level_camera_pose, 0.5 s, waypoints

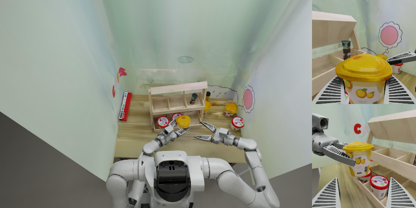R 266 1205 541, -85 24 46, 47 -2 88, 111. L 158 1181 578, 71 24 66, 68 3 -74, 94. Camera 1434, -2 85 53, 100 3 0
R567801385415524546547498588111 L539795395571524566568503426094

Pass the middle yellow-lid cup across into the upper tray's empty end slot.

R589813387447522582584498555112 L512777404544496590589519458089
